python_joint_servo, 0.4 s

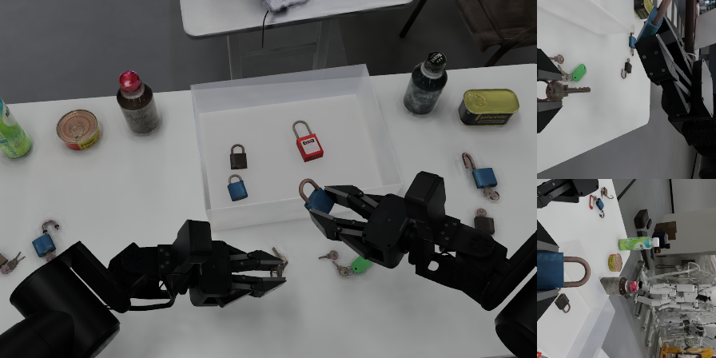R joints -4 -39 31 -110 -31 17 17, 462 -64 188, 59 75 -29, 78 -62 -1, 35. L joints -35 42 -72 -80 37 -11 -42, 399 20 108, 2 -93 -36, -100 -2 1, 20. Camera 142 55 870, 48 -5 -88, -11 -99 0
right.servo_j([-0.076, -0.688, 0.539, -1.927, -0.547, 0.290, 0.290])
right.gripper.move(0.035)
left.servo_j([-0.617, 0.741, -1.260, -1.404, 0.650, -0.196, -0.727])
left.gripper.move(0.020)

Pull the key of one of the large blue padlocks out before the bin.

right.servo_j([-0.291, -0.388, 0.383, -1.969, -0.813, 1.195, -0.374])
right.gripper.move(0.023)
left.servo_j([-0.893, 0.742, -1.376, -1.771, 0.486, 0.677, -0.620])
left.gripper.move(0.005)
